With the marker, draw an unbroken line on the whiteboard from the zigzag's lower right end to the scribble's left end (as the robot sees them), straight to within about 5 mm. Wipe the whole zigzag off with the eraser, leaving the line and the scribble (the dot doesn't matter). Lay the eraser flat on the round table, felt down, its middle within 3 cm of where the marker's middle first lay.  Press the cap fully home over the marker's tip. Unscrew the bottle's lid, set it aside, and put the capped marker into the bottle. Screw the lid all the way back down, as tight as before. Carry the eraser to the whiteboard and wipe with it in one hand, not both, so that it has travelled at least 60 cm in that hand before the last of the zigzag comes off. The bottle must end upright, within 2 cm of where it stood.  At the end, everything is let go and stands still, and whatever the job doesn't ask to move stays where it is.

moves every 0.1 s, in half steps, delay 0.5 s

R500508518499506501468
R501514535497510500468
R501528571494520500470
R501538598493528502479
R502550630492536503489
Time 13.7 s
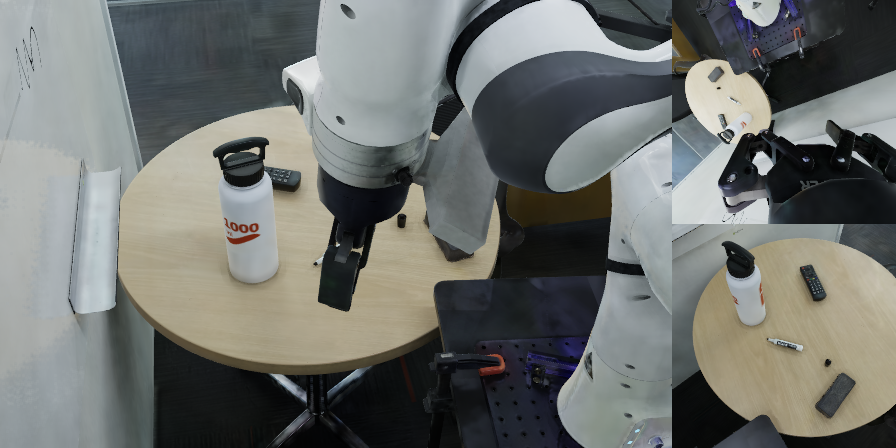C541 R502632383493598521472518406087e622564401

R505556651490542505500
R508560665491546508500
R511562671491548508500
R513564672492550506500
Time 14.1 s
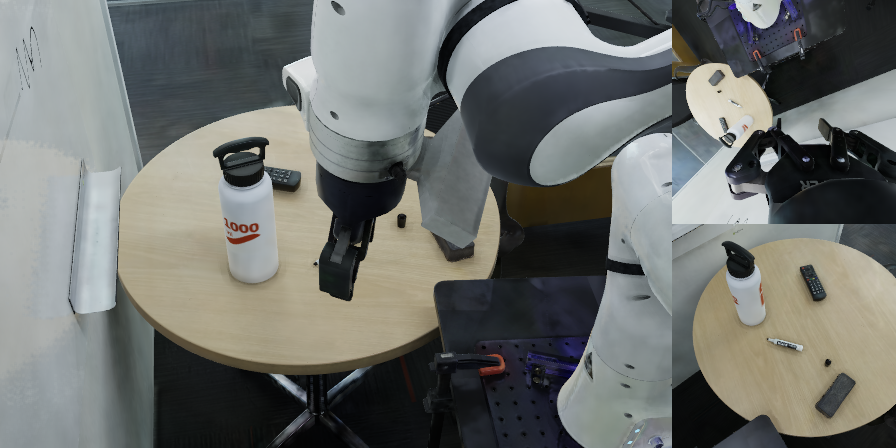C541 R502635388496598519468517407062e622563401

R513566669490550505500
R507570667492550503500
R503576666492550503500
R500586663493550502500
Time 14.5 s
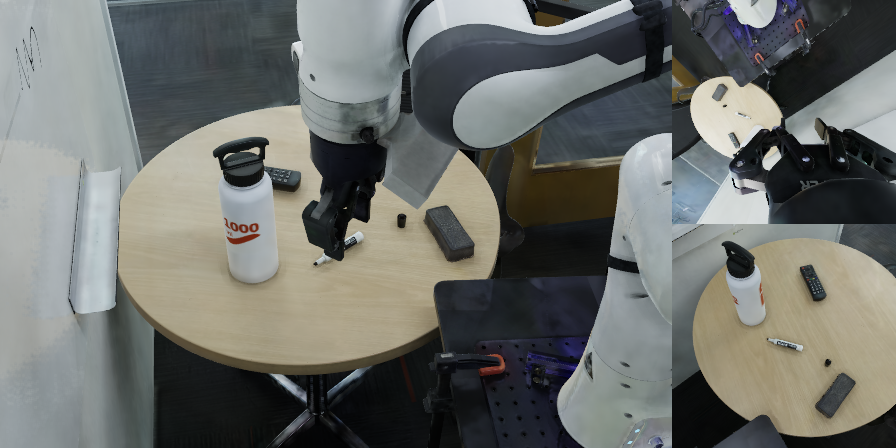C541 R501643410499599514449511415055e621563401

R497594660494552500500
R495602656497554500500
R493608655499554499500
R488612652500556497500
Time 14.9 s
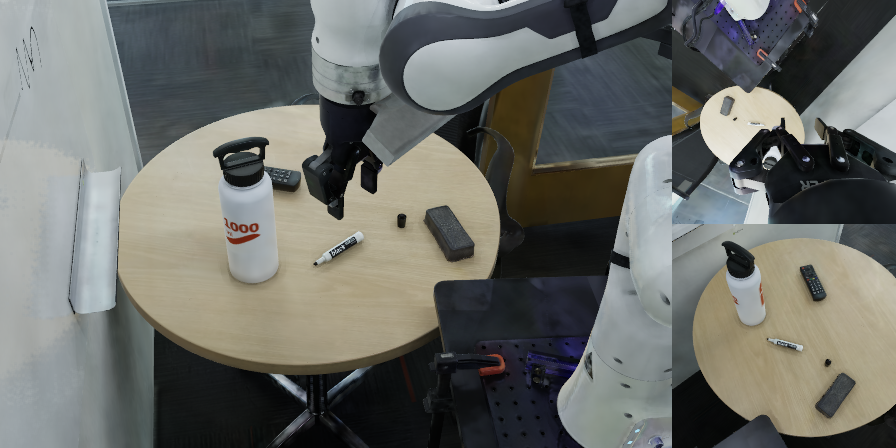C541 R503653435499600508429505429055e617562400

R483616651501556499500
R482624647503556497500
R480630643504556496500
R478638636505558497500
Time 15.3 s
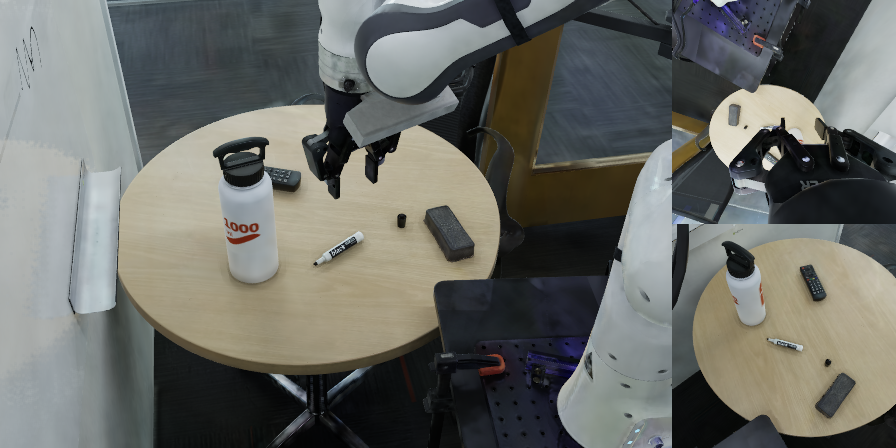C541 R504667458498600504414500450055e604558404

R474644632507558498500
R474648629507558498500
R473650626507558498500
R475648625507556498500
